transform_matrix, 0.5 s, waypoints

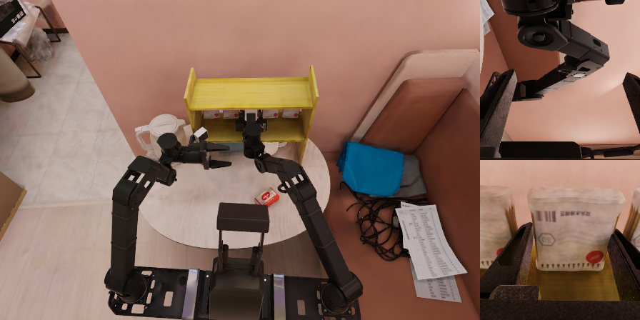R 603 -42 204, 100 3 0, 3 -100 1, 62. L 357 31 246, -2 -100 1, -6 1 100, 94. Camera -182 -47 1010, 57 4 -82, 4 -100 -2
right matrix: 0.002 0.032 0.999 0.603 0.008 -0.999 0.032 -0.042 1.000 0.008 -0.002 0.204; gripper: 0.062
left matrix: 0.998 -0.062 -0.018 0.357 -0.018 0.006 -1.000 0.031 0.062 0.998 0.005 0.246; gripper: 0.094

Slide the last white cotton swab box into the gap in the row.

right matrix: 0.012 0.033 0.999 0.603 0.007 -0.999 0.033 -0.042 1.000 0.007 -0.012 0.203; gripper: 0.077
left matrix: 0.998 -0.063 -0.018 0.357 -0.017 0.007 -1.000 0.031 0.063 0.998 0.005 0.246
